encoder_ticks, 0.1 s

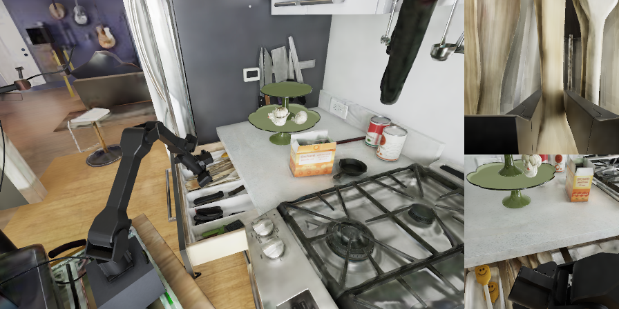R joints 36 145 94 -20 24 51, 452 244 -110, 48 -16 -86, -32 -95 -1, 17. Camera 46 -485 544, 51 67 -54, 76 -65 -9
2459,3696,3114,1822,2323,2625,17

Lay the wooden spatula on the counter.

2453,3676,3133,1774,2301,2626,0
